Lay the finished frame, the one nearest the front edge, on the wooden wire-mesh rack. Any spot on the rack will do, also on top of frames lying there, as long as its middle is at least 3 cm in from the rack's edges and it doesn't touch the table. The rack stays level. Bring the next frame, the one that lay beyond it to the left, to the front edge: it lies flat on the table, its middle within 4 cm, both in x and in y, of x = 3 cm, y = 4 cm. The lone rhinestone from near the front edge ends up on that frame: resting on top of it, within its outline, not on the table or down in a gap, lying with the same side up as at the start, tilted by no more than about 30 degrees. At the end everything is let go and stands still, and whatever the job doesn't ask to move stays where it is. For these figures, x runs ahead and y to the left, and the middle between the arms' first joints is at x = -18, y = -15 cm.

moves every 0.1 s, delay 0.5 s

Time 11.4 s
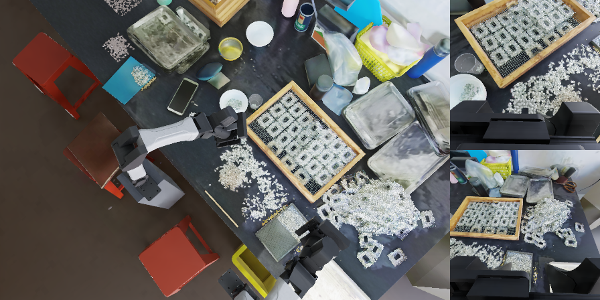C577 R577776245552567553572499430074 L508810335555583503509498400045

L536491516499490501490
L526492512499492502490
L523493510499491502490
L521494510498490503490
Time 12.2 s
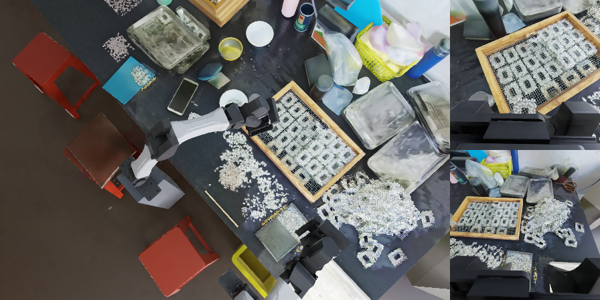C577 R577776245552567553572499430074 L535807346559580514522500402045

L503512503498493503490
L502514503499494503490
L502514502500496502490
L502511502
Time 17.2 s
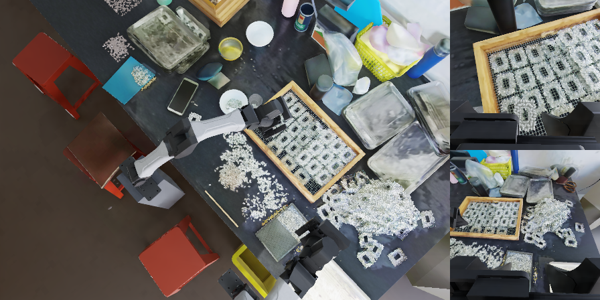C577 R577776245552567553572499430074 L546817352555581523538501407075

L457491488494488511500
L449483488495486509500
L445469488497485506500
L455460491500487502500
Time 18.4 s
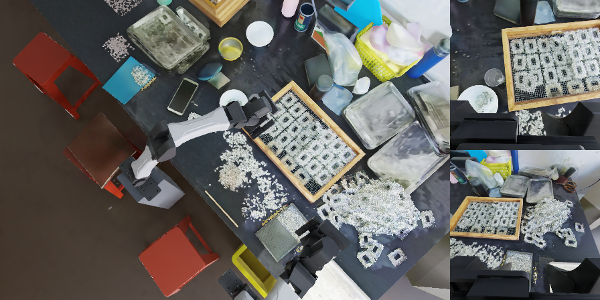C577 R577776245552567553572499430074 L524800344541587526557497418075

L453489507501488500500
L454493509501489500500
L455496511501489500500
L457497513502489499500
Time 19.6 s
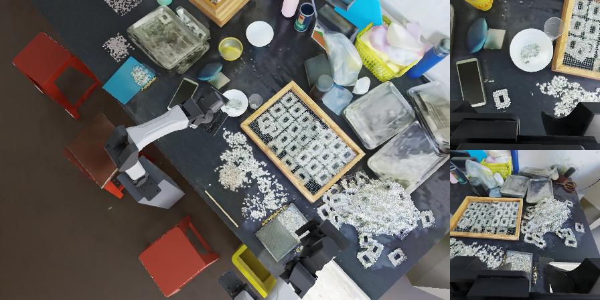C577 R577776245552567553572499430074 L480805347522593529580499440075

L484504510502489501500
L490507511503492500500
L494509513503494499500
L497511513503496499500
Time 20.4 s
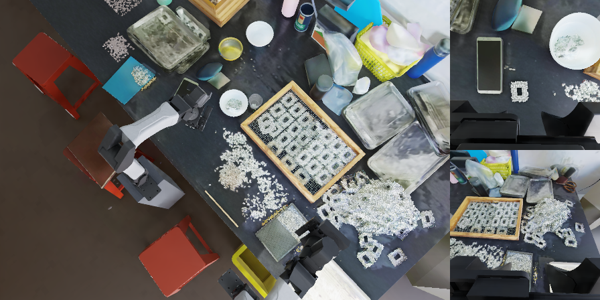C577 R577775245552567553572499430074 L466812351512595528591501459075

L500507509
L499505508
L498505508
L498505508
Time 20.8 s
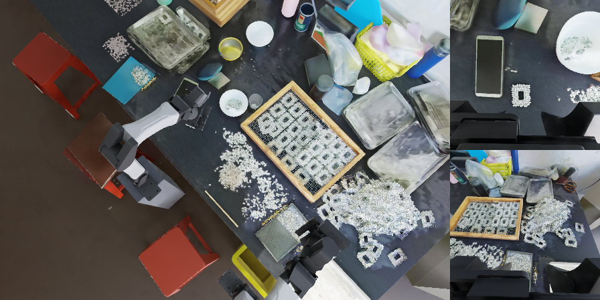C577 R577775245552567553572499430074 L466816353512595529592500461075

L498505507
L497505506
L497503506
L497501506
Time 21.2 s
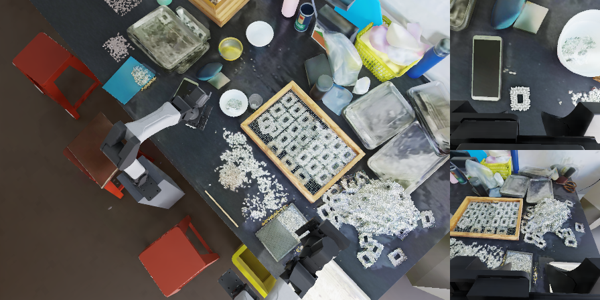C577 R577775245552567553572499430074 L467818354513595530592500461075

L497500505
L496500505
L496500505
L497500504
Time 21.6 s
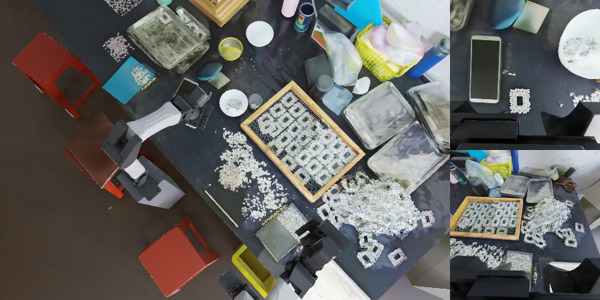C577 R577775245552567553572499430074 L467820355513594530592500461075

L498500503
hold
hold
hold
hold
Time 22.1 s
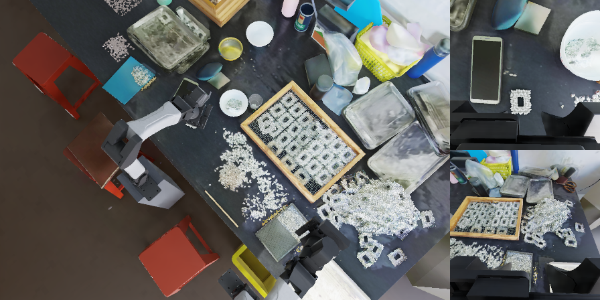C577 R577775245552567553572499430074 L467820355512594531593500462075

L500502503
L499505506500499500500
L499508508
L499509508
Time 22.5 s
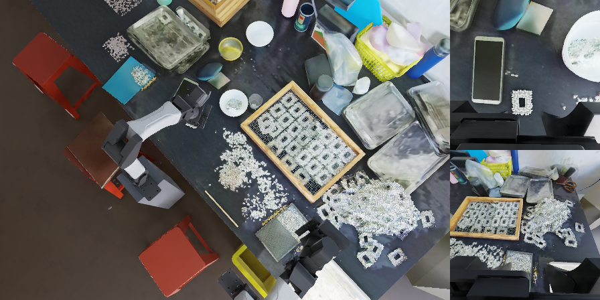C577 R577775245552567553572499430074 L466820356511594531593501463075

L501507506500500499500
L502506504
L502507503
L501507501
L501507500
L501508500
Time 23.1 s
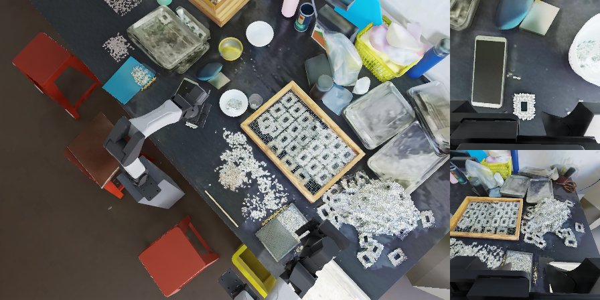C577 R577775245552567553572499430074 L466823358510594531594502465075

L501507499
L500507499
L500505498
L500504498
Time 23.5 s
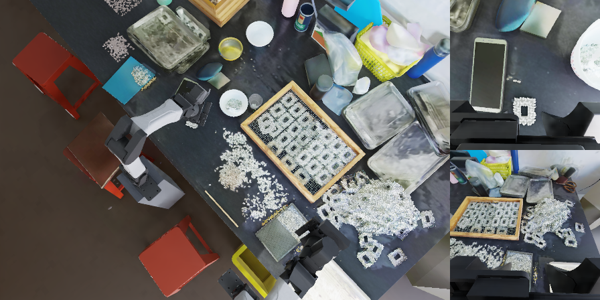C577 R577775245552567553572499430074 L466824360511594532594501465075

L500503498
L500503497
L500503497
L500503497
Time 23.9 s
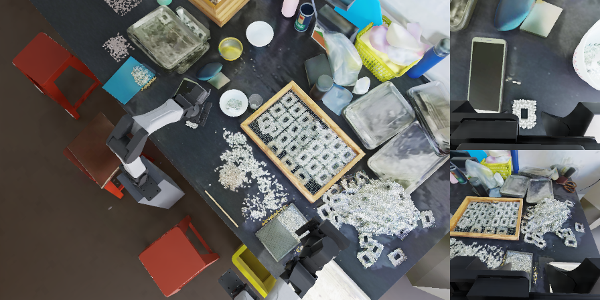C577 R577775245552567553572499430074 L466825360511594532594502465075

L500502497
L500501497
L501500498
L501500498
hold
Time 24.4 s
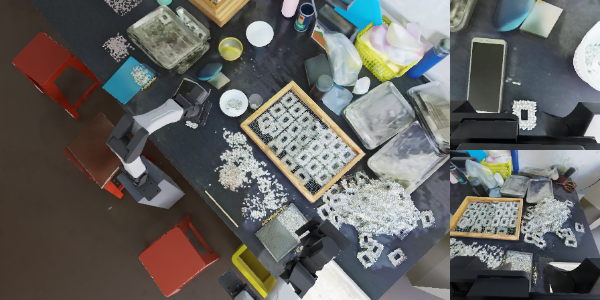C577 R577775245552567553572499430074 L466826360511594532594502465075

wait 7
L500500499500500500461
L500500499500499500461
L499500500500499501475
L499500500501499501490
L499500500501499501490
L499500500501499501490
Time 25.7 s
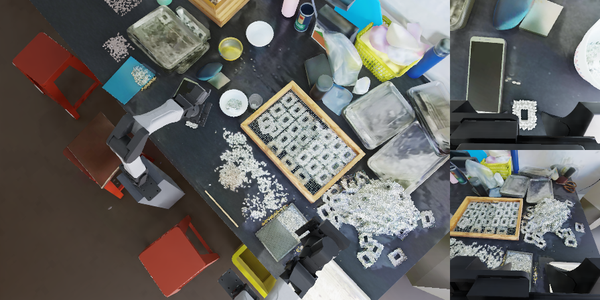C577 R577775245552567553572499430074 L466826360511594531593501464061

hold
hold
hold
L498500501
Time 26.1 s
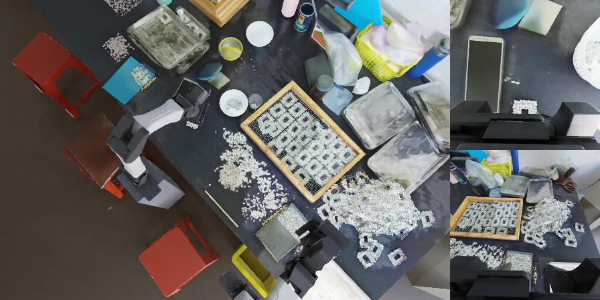C577 R577775245552567553572499430074 L466826360511594531593501464046

L498500501
L498500501
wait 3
L498492500
L498485500
L498475500
L498464501
L501457497501505499490
L505453494502510497490
L506459483502517497490
L507467472501523498490
L508476461500526498490
L506483454499527498490
L503490459497522499490
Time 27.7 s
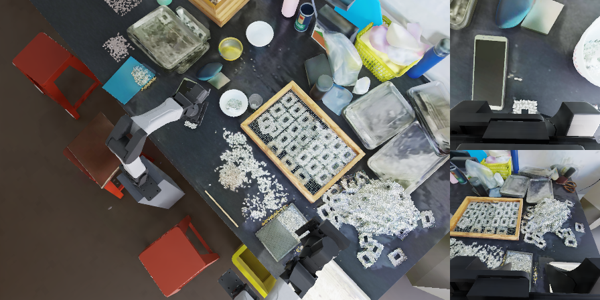C577 R577775245552567553572499430074 L465822359509595530593503464046

L503492459497520499490
L505492458498519498490
L505492455498520497490
L506491452498521497490
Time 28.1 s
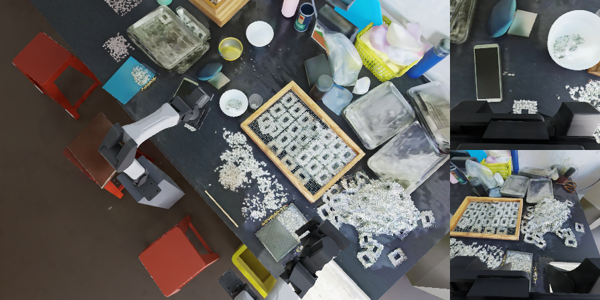C577 R577775245552567553572499430074 L467814352515594532586504449046

L506491453498522497490
L505492462497518497490
L503493464497520498490
L503493464497522498490
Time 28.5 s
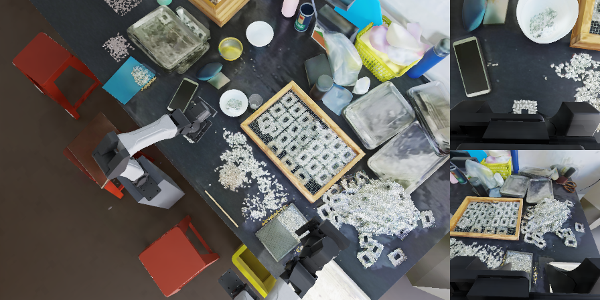C577 R577775245552567553572499430074 L467815339518594527575505434046

L502495465498525498490
L503496465497528498490
L502499474497524498490
L503502479497521498490
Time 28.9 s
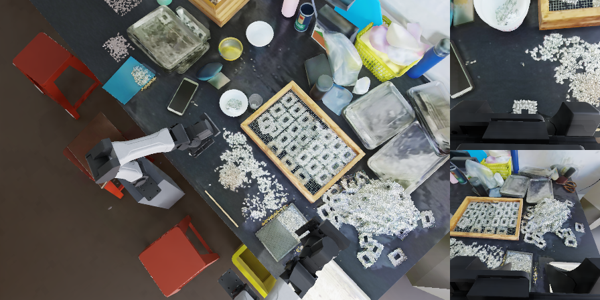C577 R577775245552567553572499430074 L469814326524594523561504421046

L505505484497517497490
L508507487498513495490
L512508491498510493490
L514507493498507493490
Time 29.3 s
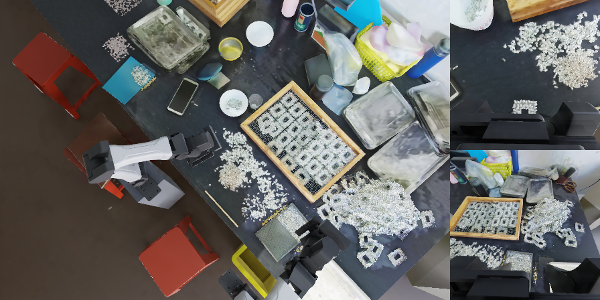C577 R577775245552567553572499430074 L469815317527595518544504410046

L516503495498506492490
L517502496498506493490
L516503495498506493490
L514504495498506494490
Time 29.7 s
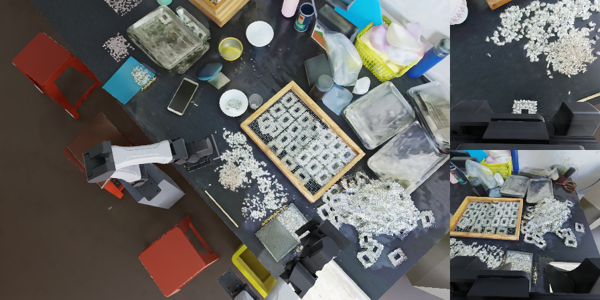C577 R577775245552567553572499430074 L466820313525596513532504406046

L513504495498505495490
L513504495498505496490
L514502495498505495490
L513501496498505495490
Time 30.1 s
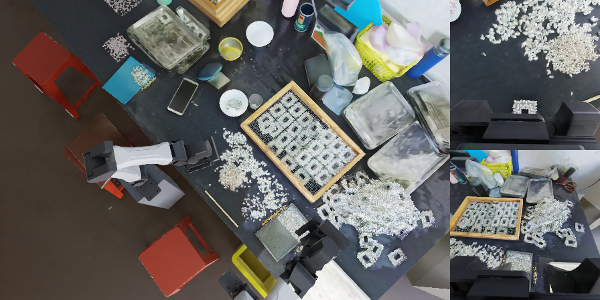C577 R577775245552567553572499430074 L467823312527595513531504405046

L512499496498505495490
L512497496497505496490
L512497496497505496490
L511497496497505496490
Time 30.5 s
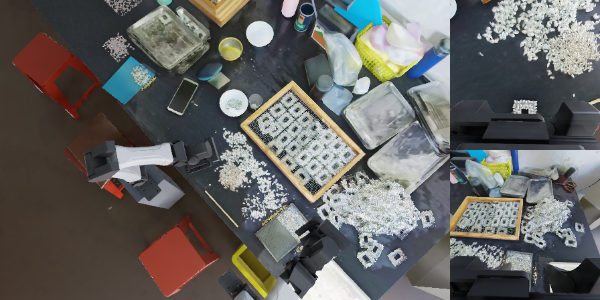C577 R577775245552567553572499430074 L467825312528595513531504405046

L511497496497505496490
L510496496498504497490
L508496498499502497490
L507496499
